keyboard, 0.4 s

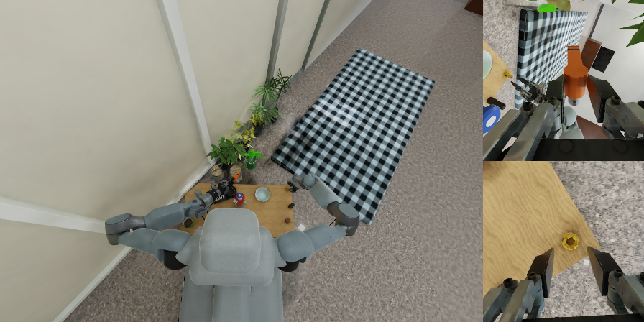R 392 1436 445, -22 96 14, 50 -1 86, 39. L -27 1160 409, 71 28 64, -3 -90 43, 24. Camera 1557, 2 91 42, 100 -2 0

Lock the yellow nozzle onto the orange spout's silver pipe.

R> d2 f1 L> r1 x24
